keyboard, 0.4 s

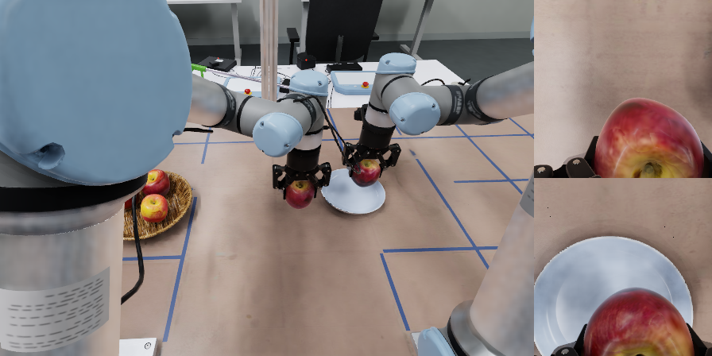R 271 552 614, 0 100 -1, 100 0 -5, 76. L 80 555 536, 0 100 0, 100 0 5, 76. Camera 625, -1 68 74, 100 1 0

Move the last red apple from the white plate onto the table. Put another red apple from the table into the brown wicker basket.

R> a66 r40 s6 x40 L> a67 r40 s7 e13 x40
